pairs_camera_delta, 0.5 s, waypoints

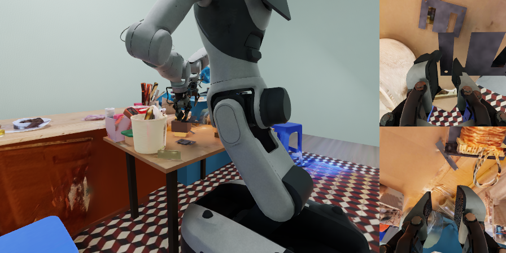R 17 -138 1289, 0 97 23, -99 -4 17, 30. L -31 -44 1018, 8 85 52, 96 8 -27, 13. Camera 352, 0 -97 -23

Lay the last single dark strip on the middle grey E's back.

R: position x=+0 y=-1 z=+2 rotation rx=+0.4 ry=+51.9 rz=+12.1 grip=+1 | L: position x=+0 y=+0 z=+0 grip=-13
